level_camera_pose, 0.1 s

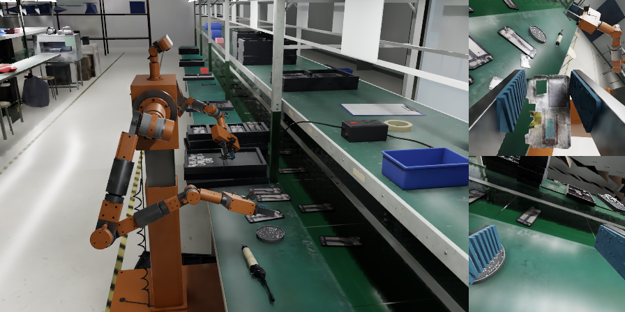R 116 706 1351, 93 33 15, 24 -28 -93, 88. L -25 691 1911, 18 44 -88, -67 -60 -44, 40. Camera 899, 0 34 94, 100 0 0
R529677588593533515524472407088 L494673728518544412433440456040

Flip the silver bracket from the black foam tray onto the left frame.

L507668721531527409461416462000
